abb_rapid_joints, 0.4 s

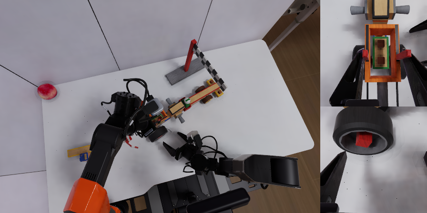R joints 67 112 -29 -60 -31 46, 238 18 52, 76 52 -40, 28 -81 -52, 93. L joints -31 107 -103 51 -23 35, 321 70 189, 20 -59 -78, -95 -31 0, 45. Camera 177 86 823, 27 -7 -96, -26 -97 0
T_ROB_R: MoveAbsJ [67.5,112.3,-28.6,-59.5,-31.4,46.3], vmax, fine, tool0;
T_ROB_R: g_MoveTo 92.5;
T_ROB_L: MoveAbsJ [-31.0,106.7,-102.7,51.3,-22.7,35.4], vmax, fine, tool0;
T_ROB_L: g_MoveTo 45.3;

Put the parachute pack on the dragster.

T_ROB_R: g_MoveTo 93.0;
T_ROB_L: MoveAbsJ [-30.9,106.4,-98.0,46.4,-23.2,34.3], vmax, fine, tool0;
T_ROB_L: g_MoveTo 28.7;
